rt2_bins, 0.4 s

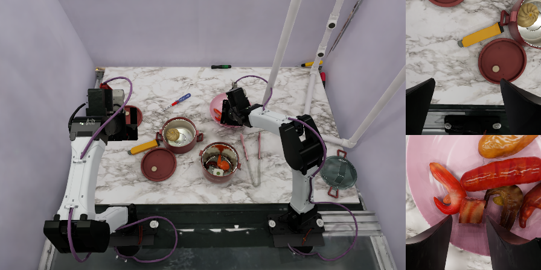R 438 -76 30, 60 18 -78, 2 -98 -22, 46. L 259 310 225, 57 1 -82, 2 -100 0, 86. Camera -169 51 972, 49 -2 -87, -1 -100 1

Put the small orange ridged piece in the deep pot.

0 128 128 128 128 128 128 122 128 128 128 128 128 128 0
